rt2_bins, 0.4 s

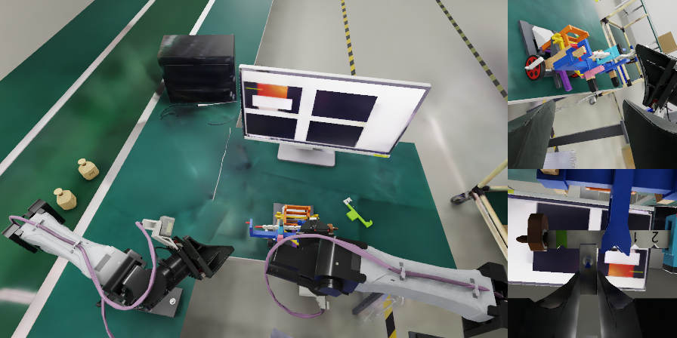R 190 -6 243, 74 1 -67, -10 99 -9, 16. L 98 202 224, 85 -52 -10, -25 -55 79, 67. Camera -141 80 869, 60 11 -79, 18 -98 0

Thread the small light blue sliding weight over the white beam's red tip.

0 128 130 127 128 128 128 255 128 128 128 128 128 128 61
